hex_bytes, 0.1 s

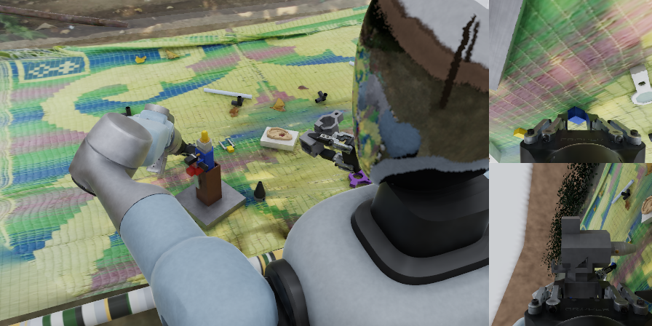R 156 656 817, -78 15 61, 26 96 11, 43. L -157 875 1029, 21 77 61, -95 2 31, 26. Camera 883, 0 66 75, 100 0 0

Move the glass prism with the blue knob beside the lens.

800800800800800800FFF7F28077E4800800800FF9
